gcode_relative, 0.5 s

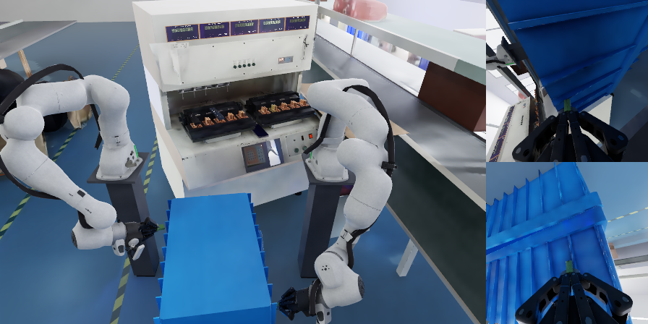R -518 -219 -305, 15 78 -60, -97 23 6, 0. L -230 268 -179, 54 -76 -36, -5 40 -91, 0. Camera -1183 -102 800, 83 1 -55, 1 -100 0

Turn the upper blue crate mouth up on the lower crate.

T1 G91 G1 X1.1 Y2.1 Z0.3 A0.7 B0.3 C2.9 S0.0
T2 G91 G1 X5.3 Y-4.4 Z-0.6 A-0.2 B0.2 C-0.1 S0.0
